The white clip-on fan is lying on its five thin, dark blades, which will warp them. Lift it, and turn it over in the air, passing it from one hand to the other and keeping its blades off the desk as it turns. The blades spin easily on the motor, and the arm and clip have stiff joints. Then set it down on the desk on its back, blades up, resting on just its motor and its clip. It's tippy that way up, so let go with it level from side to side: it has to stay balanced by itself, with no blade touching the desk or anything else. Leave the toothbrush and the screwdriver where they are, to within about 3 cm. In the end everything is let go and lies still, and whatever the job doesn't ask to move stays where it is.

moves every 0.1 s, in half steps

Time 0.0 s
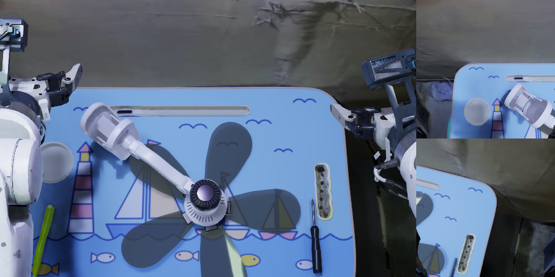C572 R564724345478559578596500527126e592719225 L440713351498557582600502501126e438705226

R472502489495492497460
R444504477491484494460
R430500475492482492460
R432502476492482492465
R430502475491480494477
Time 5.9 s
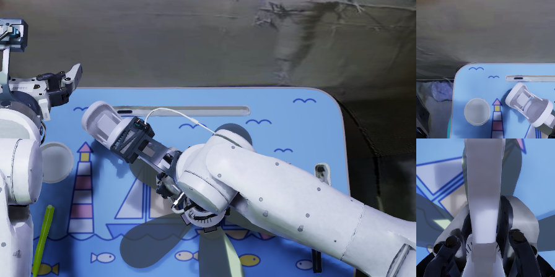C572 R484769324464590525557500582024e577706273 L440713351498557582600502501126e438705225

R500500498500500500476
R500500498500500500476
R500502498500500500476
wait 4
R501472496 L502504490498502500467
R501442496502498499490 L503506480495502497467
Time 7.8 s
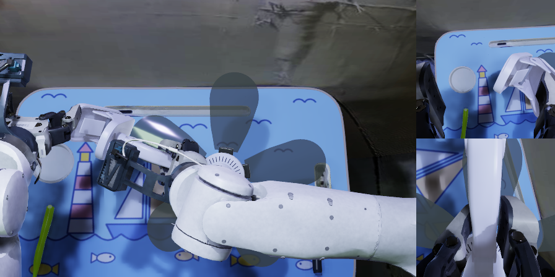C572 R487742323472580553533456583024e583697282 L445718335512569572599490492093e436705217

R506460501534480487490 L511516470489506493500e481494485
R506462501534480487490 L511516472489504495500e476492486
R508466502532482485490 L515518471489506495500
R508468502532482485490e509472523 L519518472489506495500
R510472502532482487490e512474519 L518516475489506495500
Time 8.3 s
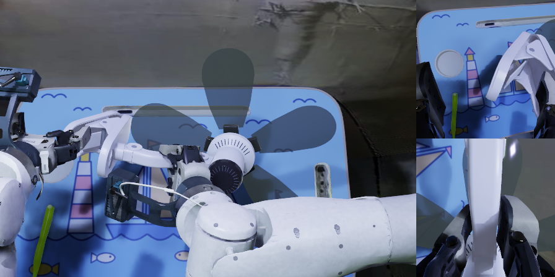C572 R490735323471565570512430571024e586693285 L449722328519574564598484489093e433704215

R511474505534482487490 L520514478491506494500e473488494
R514478503534484485490 L521516480491506494500e467484492
R514482503532484485490 L519520480489506495500
R514486503532482487490 L525518481489506495500
R515486506532482487490 L524514485489506495500
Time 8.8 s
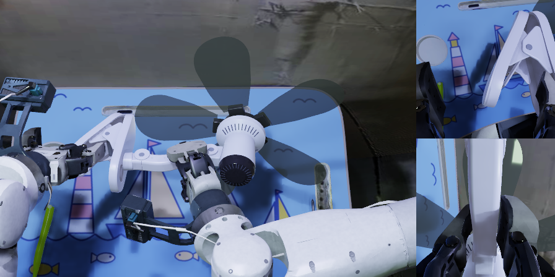C572 R494731323466547581493412548024e591690287 L454726323527579556596478485093e429702214

R516492504532482485490 L527512488489506493500e472484508
R515494506532482485490e527506490 L528512492491506494500e463480510
R518498504532484485490e532512485 L524516493490506498500
R522504503530486486490 L528514494491506496500
R520510503530484486490 L532512495491506494500e482488516
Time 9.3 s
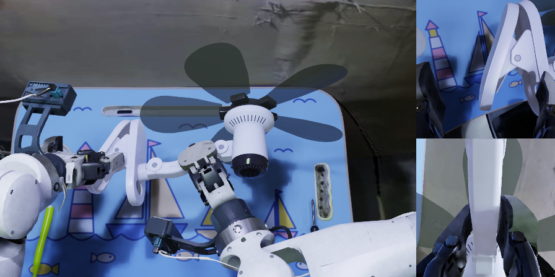C572 R498732324457528586476405518024e598690285 L462730320534581547594470483093e425700217

R523510507532484485490 L534512496492506492500e477482519
R522512509534484485490e530504484 L529514499491506496500
R524514510534484485490e533508481 L533514499489506495500
R527522506528486486490 L534512502491506494500e490488526
R523518507523488489490 L530510505493504494500e482484525
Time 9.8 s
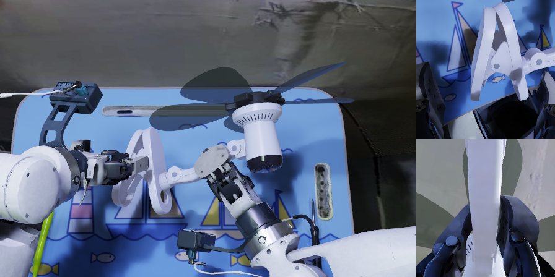C572 R503736324446510584463408487024e604690283 L471733320542583538591463481093e423698222

R517512508520490492490 L518510504494504499500
R512506509518494494490 L516506504
R508504508513496495490e511508488 L514504503496502499500
R508502508513496497490e511510486 L514504501e482484516
R510504509511496496490 L514502503499502498500e477480517
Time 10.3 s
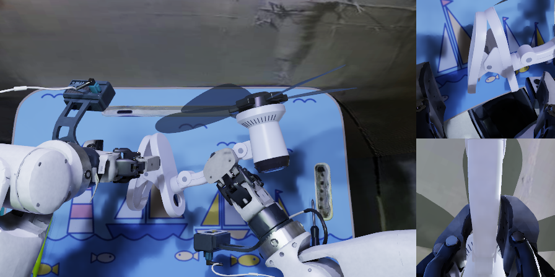C572 R506739325441503581459413473024e606691281 L475735320544583534590460481093e421696226

R508504508511496496490 L508506502498504500500
R507502506513496497490 L509504504496502499500
R505498505509498498490 L507500504
R501496504 L505498503e488488507
R499492504 Le487488505
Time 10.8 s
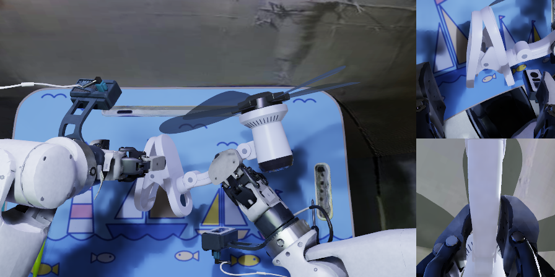C572 R508741325439500579458415468024e607691281 L477736320545583532589459481093e419694228

R499492504 L496500501
R499492504
R499492504
R499492504
R499492504
R499494504
R499494504
R499496504
R499496504
R500496502
R500496502
R500496502
R500496502 L515524508500502500500
R500496502 L525544514500504502500
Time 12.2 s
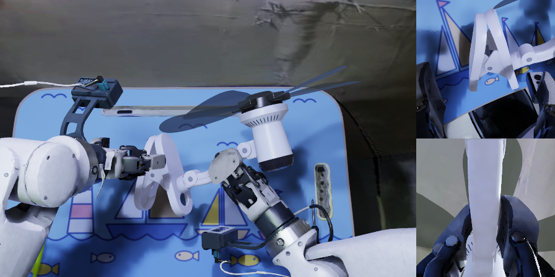C572 R508741325439499579458415467024e607691281 L477739322544584532590460480093e419694229

R500496502 L532550512
R500496502 L519528506
L515522506
L514524509e505498513
L517524506e505498513
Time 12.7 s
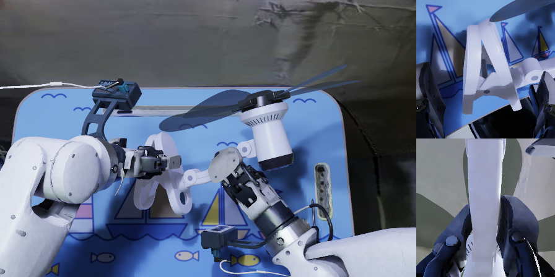C572 R507740326439499579458415467024e607691281 L482746324544584531589460479093e423695232

L509520504
L509516506
L511514505
L509514504
L509514504
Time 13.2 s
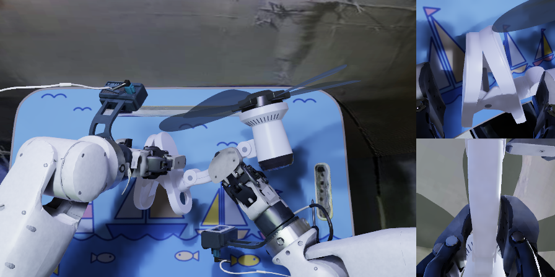C572 R507740326439499579458415467024e607691281 L484750325544584531590461479093e424696233

L509512504
L508508502
L504504501500502500460
L504500501500502500460
L504500501500500500460
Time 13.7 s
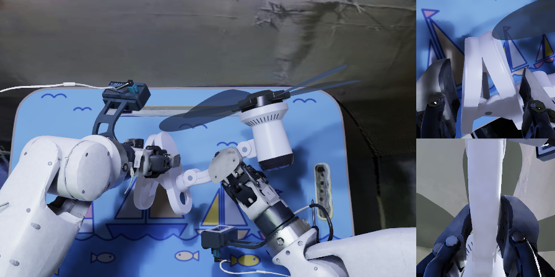C572 R508740326439499579458415467024e607691281 L484751326544584531590461479060e425696234

L502500499500500500460
L504500499500500500460
L504500499500500500460
L505500497498500500460
L505502497
L504502499
L504500499
L504500499
L504500499
L504500499
L504500499
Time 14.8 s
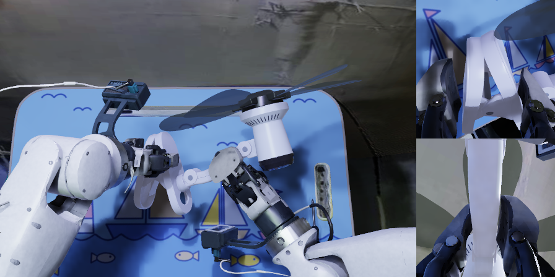C572 R508740326439499579458415467024e607691281 L484751326544585531590461479058e425696234

L504500499
L504500499
R498500500500500500537 L504500499
R498500500500500500537 L504500499
R500502500500500500530
R502506499498500500511
R502506499
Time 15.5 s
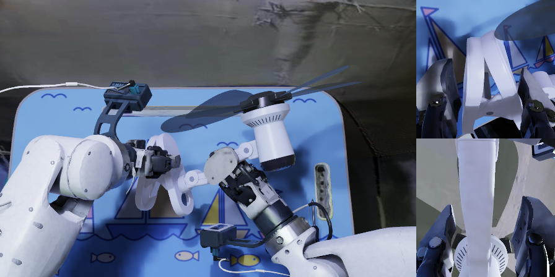C572 R507739326439498579459415466059e607691281 L485752325544585530590461480058e426696234

R502506499
R502506499
R502506499
R522506474
R543506455
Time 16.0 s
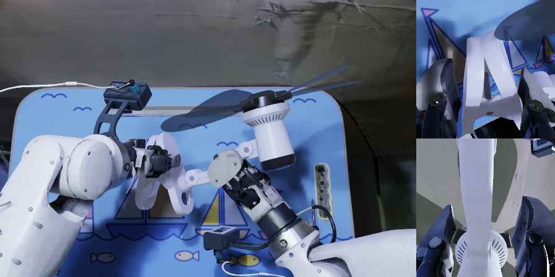C572 R510739323439498579459415466059e609691280 L485751326544585531590461479058e426696234

R545510449
R548510452496500501500
R556508453495502505500
R557510458495502505500
R559512467489502510500e547496466 L478494497511500505490
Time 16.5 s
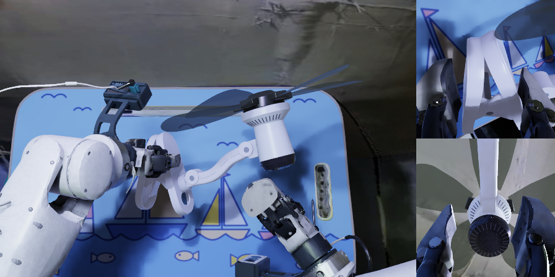C572 R523740313440498580463412469059e618689275 L485751326543584532590462479058e425696233

R566510472487504513500e550494460 L456488496522498511490
R563510478489504514500 L447490490522496513490
R563508486489504514500 L453492489522496513490
R572510492487504513500 L453492489524496514490
R567510495489504514500 L456494488520498513490
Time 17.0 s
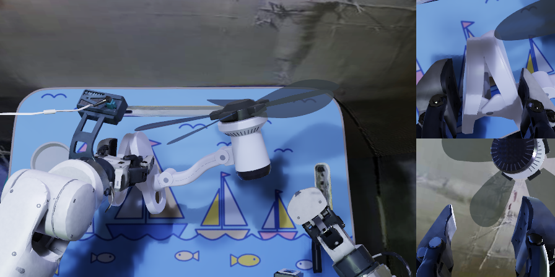C572 R539741310443498582475405480059e629685268 L473748325533579551594477475058e417694222

R565512503489504512500 L458496488520498513490
R570512510489504512500e539480464 L457496490524496514490
R567510513489504510500e535480465 L461498489520496513490
R539508509495504505500 L460500487523496516490
R512504503 L451498489531496517490
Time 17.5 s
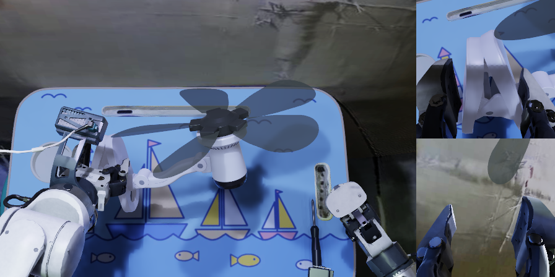C572 R552742312445499583483402488059e636681262 L463745324522568570596496474058e413691211

L453506483530496519490
L455508483530494519490
L465512482531496517490
L468516480530496519490
L470524481528494519490
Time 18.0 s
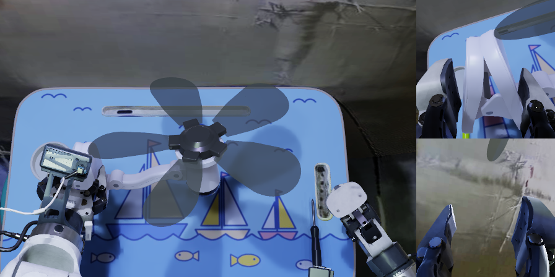C572 R552742312445499584483402488059e636681262 L452745322508546589596520481058e412690201

Re505504487 L472524481528494519490
Re505504487 L479526483530496519490
L483530484530496519490e539530480
L488534483530494519490e549536485
L488534483529494517490
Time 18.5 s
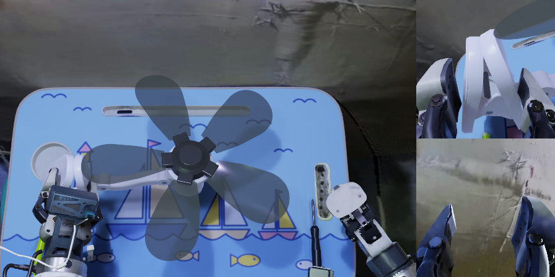C572 R552742312445499584483402488059e636682260 L448749319499517599592540494058e420695196

L493526488516496512490
L496524491508498508490
L499516494509500506490
L501516494509498506490
L500512498509498506490
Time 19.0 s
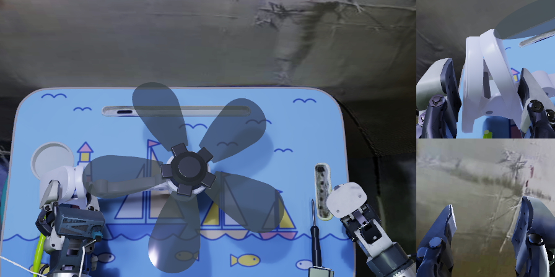C572 R552743312445499584483402488059e636682260 L447755317496508600589545500058e426700197

L502510499509500506490
L500510500509500506490
L500508500507500506490
hold
L499498504
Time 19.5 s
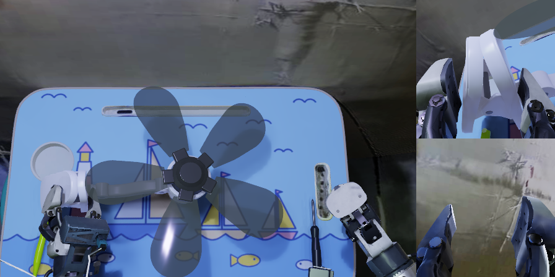C572 R552743312445499584483402488059e636682260 L447757316496503600588548502058e430702198

L501494504
L501494504
L501494504
L501494504
L501494504
L501494504
L501496502
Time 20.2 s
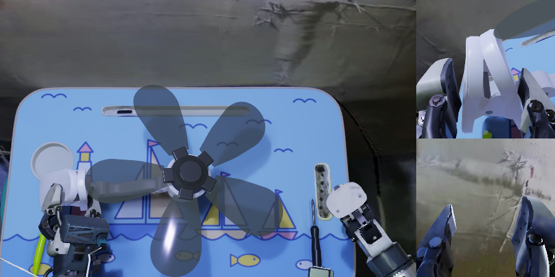C572 R552743312445499584483402488059e636682260 L447757316496503600588548502058e430702198

hold
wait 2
L500506500
L500512500
L500512500
L500512500
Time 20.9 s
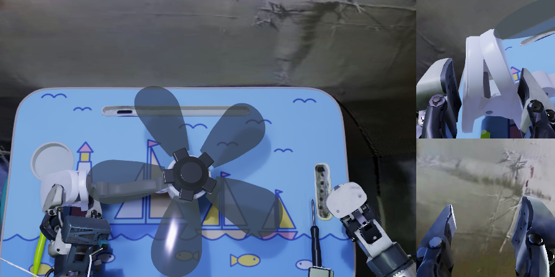C572 R552743312445499584483402488059e636682260 L447758317496502600587549502058e431702199

L500514500
L500512500
L498512500
L500514500
L500512500
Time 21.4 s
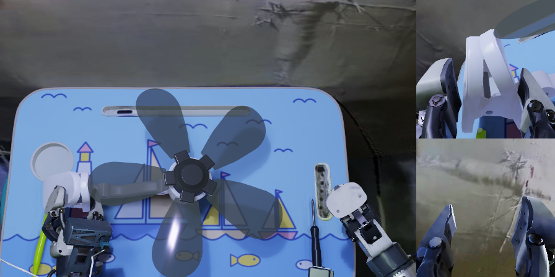C572 R552743312445499584483402488059e636682260 L448761317496501600587549502058e432703200

L498514501
L496520499
L497520497
L500500500500500500490
L500500500
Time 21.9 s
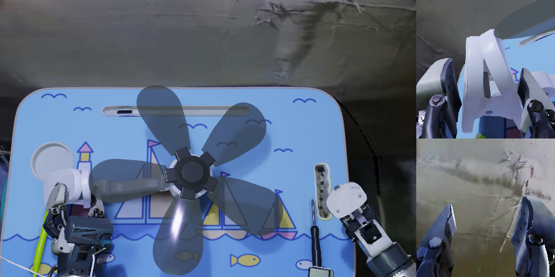C572 R552743312445499584483402488059e636682260 L448761318496500600587549503058e434704202

hold
L499504498
L499504498
L499504498500500500535
L499502498500500500535
L499504498498500500529
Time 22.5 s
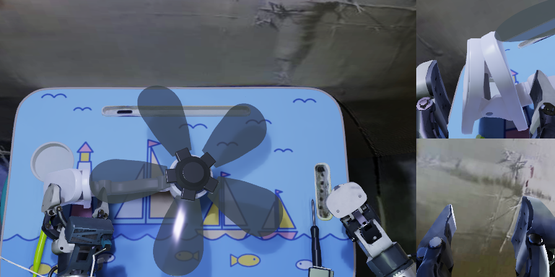C572 R552743312445499584483402488059e636682260 L448760318497499600587549503087e434704202

L499506498498500500510
L497508497
L497508497
L497506497
L497506497
L497506469
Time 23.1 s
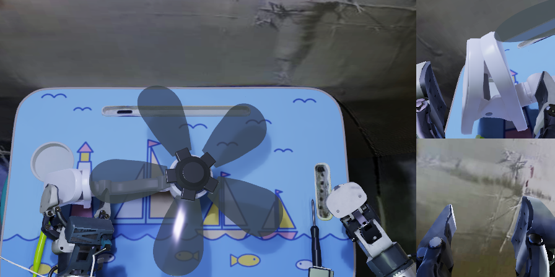C572 R552743312445499584483402488059e636682260 L448760317497498600587548503092e433704201

L499506444
L499514434
L498512456
L498510465
L496508464
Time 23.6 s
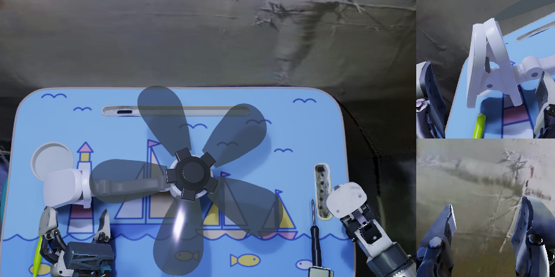C572 R552743312445499584483402488059e636682260 L449759308497498600587548503092e432702194

L496512462
L497512469e510498474
L498510473e512498476
L495510476
L497510477
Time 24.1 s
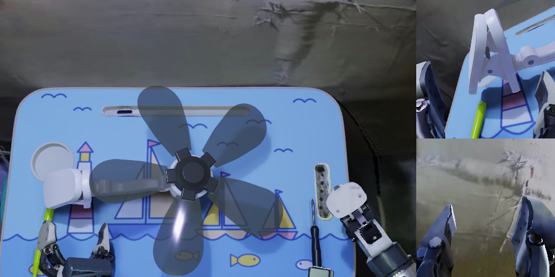C572 R552743312445499584483402488059e636682260 L449760302497498600587548503092e433701190

L499510477
L497510477
L496510483
L497510487
L496508491e509500490
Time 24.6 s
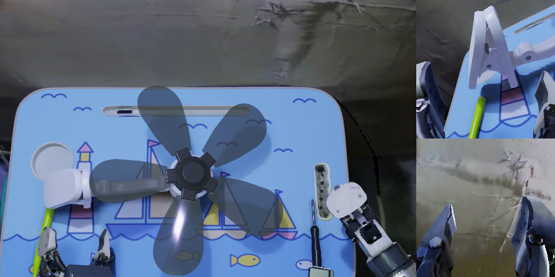C572 R552743312445499584483402488059e636682260 L449760300498498600587549503092e433701188

L496508491
L496510491
L500510492
L500510492
L500510492
L500510492
L500510492
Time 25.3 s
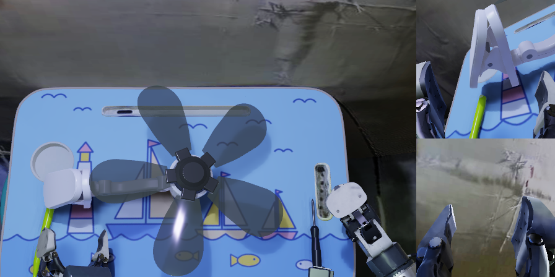C572 R552743312445499584483402488059e636682260 L449760300497499600587549503092e434701187

L499508494
L499506496
hold
hold
hold
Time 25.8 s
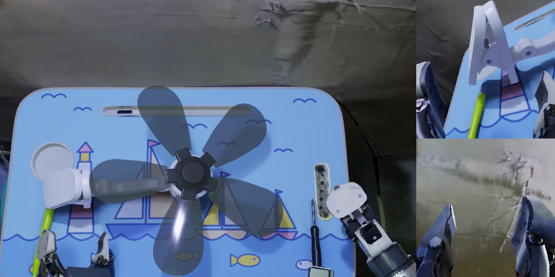C572 R552743312445499584483402488059e636682260 L448761299497499600587549503092e434701187

hold
hold
hold
hold
hold
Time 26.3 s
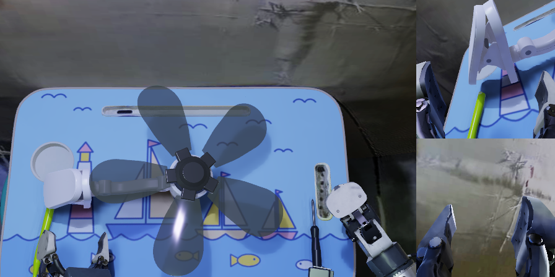C572 R552743312445499584483402488059e636682260 L448761299497500600587549503092e434701187

hold
hold
hold
hold
hold
